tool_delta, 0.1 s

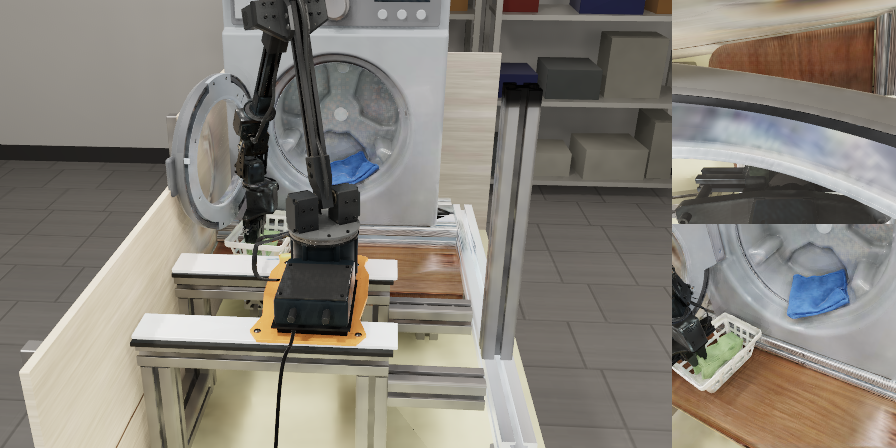R -136 518 1123, 0 100 2, 21 -2 98, 9. Camera 580, 0 40 91, 100 0 0

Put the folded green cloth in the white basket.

R498498502501500501491
